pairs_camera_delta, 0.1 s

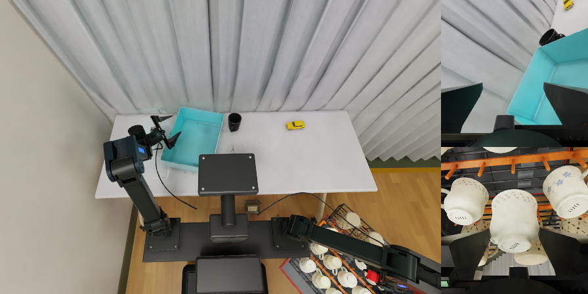R 681 531 928, 39 16 91, -58 -72 38, 65. L -210 -103 946, 71 -53 46, 34 83 44, 84. Camera 993, 0 -47 -88

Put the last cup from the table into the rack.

R: position x=+3 y=+6 z=+13 rotation rx=+0.9 ry=+0.6 rz=-0.6 grip=-41 | L: position x=+0 y=+0 z=+0 grip=+1
